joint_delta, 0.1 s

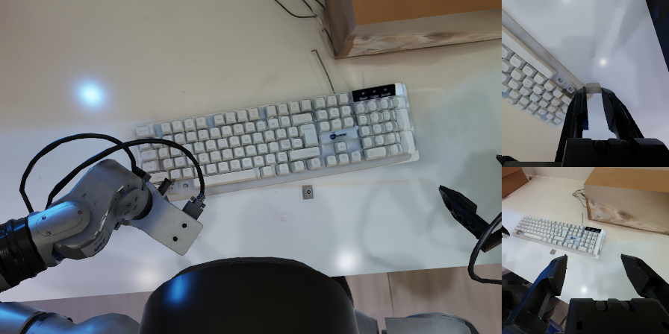R joints 20 -39 -69 -48 29 74 72, 170 -273 170, 73 35 -59, 40 -92 -6, 80. L joints -58 82 -68 -46 7 29 -70, 169 142 43, -6 -9 -99, -79 61 -1, 21. Camera 105 7 689, 19 -1 -98, -7 -100 0

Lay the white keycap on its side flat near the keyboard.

L559593564614307337589490
